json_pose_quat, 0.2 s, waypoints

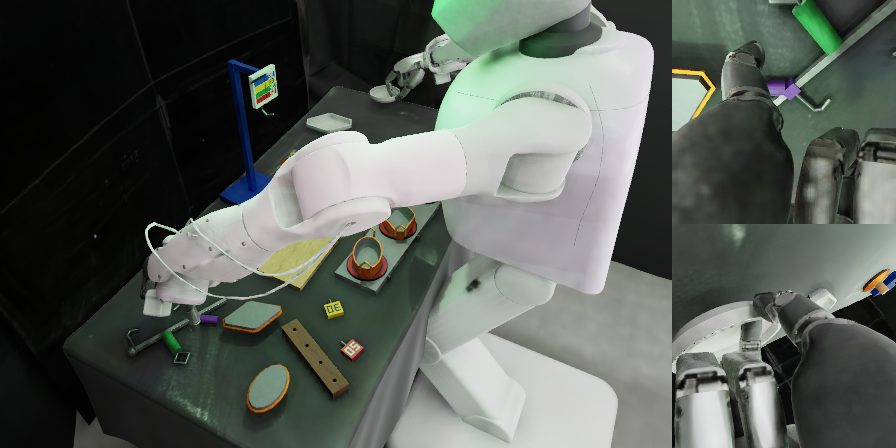R 461 -532 47, 21 45 -87, -86 50 6, 2, tips -37 -91 192, -37 -98 191, -24 -79 95, -4 -81 90, 15 -87 80. L 542 457 67, 13 30 -95, 89 -45 -2, 94, tips -59 47 196, -61 158 195, -25 78 98, -4 80 93, 15 85 83. Camera -16 879 870, 32 -66 -68, -90 -43 -2
{"right": {"position": [0.461, -0.532, 0.047], "rotation": [0.209, -0.474, 0.842, 0.151], "gripper": 0.002, "thumb": [-0.037, -0.091, 0.192], "index": [-0.037, -0.098, 0.191], "middle": [-0.024, -0.079, 0.095], "ring": [-0.004, -0.081, 0.090], "little": [0.015, -0.087, 0.080]}, "left": {"position": [0.542, 0.457, 0.067], "rotation": [0.094, -0.840, -0.517, -0.136], "gripper": 0.094, "thumb": [-0.059, 0.047, 0.196], "index": [-0.061, 0.158, 0.195], "middle": [-0.025, 0.078, 0.098], "ring": [-0.004, 0.080, 0.093], "little": [0.015, 0.085, 0.083]}}

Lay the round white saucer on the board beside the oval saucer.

{"right": {"position": [0.458, -0.512, 0.082], "rotation": [0.209, -0.473, 0.843, 0.151], "gripper": 0.000, "thumb": [-0.037, -0.090, 0.192]}, "left": {"position": [0.542, 0.456, 0.067], "rotation": [0.093, -0.841, -0.516, -0.135]}}
